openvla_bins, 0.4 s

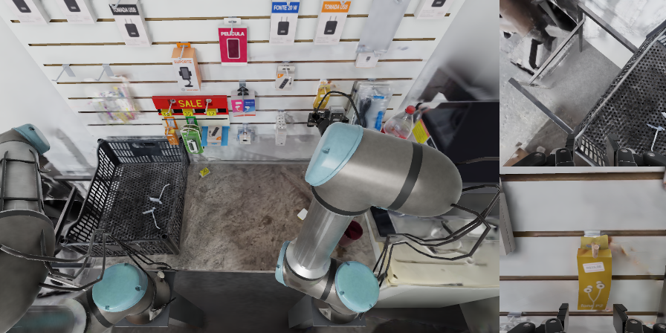R 267 -201 987, 0 -60 80, 100 0 -1, 50. L -708 80 840, -5 49 87, 77 -54 35, 37. Camera 1162, 0 -55 -83

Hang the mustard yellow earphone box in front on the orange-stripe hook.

127 128 128 128 128 128 145 128 128 128 128 128 128 106
